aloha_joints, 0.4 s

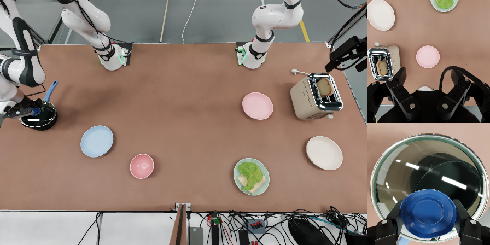R joints -8 6 -20 -130 -22 141 -37, 475 -826 169, -2 -31 -95, 45 -85 27, 61. L joints -3 -3 -1 -81 0 80 -5, 519 497 556, 4 0 -100, 2 -100 1, 87. Camera 822 26 940, -33 -1 -94, 0 100 -1
[-0.057, -0.057, -0.019, -1.413, 0.002, 1.396, -0.092, 1.00, -0.135, 0.113, -0.350, -2.269, -0.391, 2.462, -0.647, 0.70]

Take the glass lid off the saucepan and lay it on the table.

[-0.057, -0.057, -0.019, -1.413, 0.002, 1.396, -0.092, 1.00, -0.134, -0.003, -0.320, -2.426, -0.093, 2.537, -0.841, 0.23]
